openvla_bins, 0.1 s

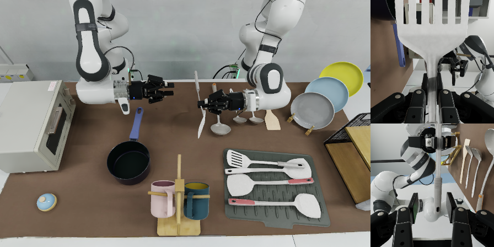R -56 -137 870, 98 -6 18, -11 57 81, 42. L 62 -76 860, -100 8 -1, -3 -57 -82, 13. Camera 883, 2 -58 -82

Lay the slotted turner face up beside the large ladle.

140 127 129 127 129 128 120 125 129 127 127 128 128 1
